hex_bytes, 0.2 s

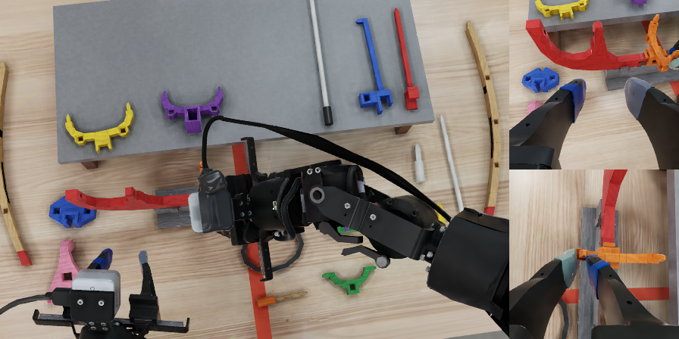R -53 736 140, -66 75 4, -13 -18 98, 9. L -150 695 84, 5 43 90, 100 0 -6, 34. Camera 824, 0 97 26, 100 0 0

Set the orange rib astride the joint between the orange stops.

7DA7DD81F7EC7F27ECFFF800800800800800800A75
